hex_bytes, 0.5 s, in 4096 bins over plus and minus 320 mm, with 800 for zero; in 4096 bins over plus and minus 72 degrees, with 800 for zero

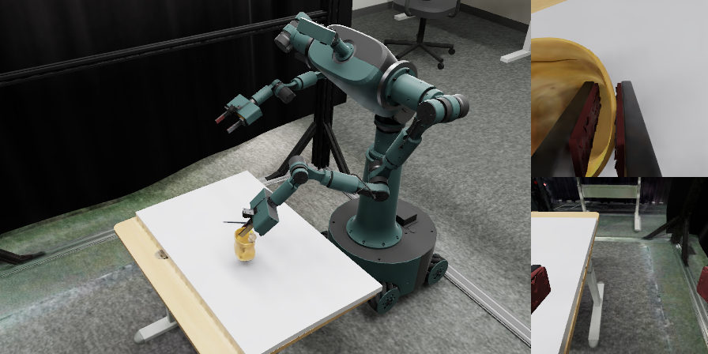R -168 1081 1957, -76 40 -52, -56 -1 83, 86. L -75 1167 1385, -66 75 -8, -12 -1 99, 8. Camera 1268, 0 56 83, 100 0 0

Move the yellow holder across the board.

8008008008008008000058328087C77707FD8A9FFF
